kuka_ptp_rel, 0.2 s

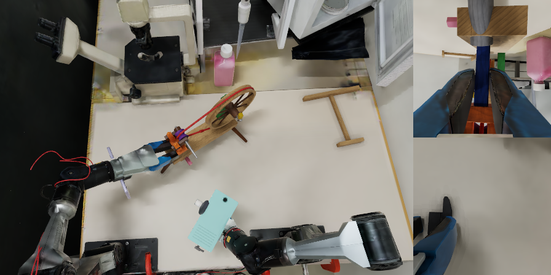R joints 95 71 -32 -39 42 -158, 90 -33 26, 39 34 -86, 80 -59 13, 34. L joints 11 77 -36 -71 58 72, 301 62 157, 36 -80 -49, 90 43 -3, 16. Camera 46 -24 984, 32 -1 -95, -7 -100 -1

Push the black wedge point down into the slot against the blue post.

R: PTP_REL {A1 0.15, A2 -0.08, A3 0.15, A4 -0.09, A5 -0.03, A6 0.19}
R: GRIP(34.3)
L: GRIP(0.0)
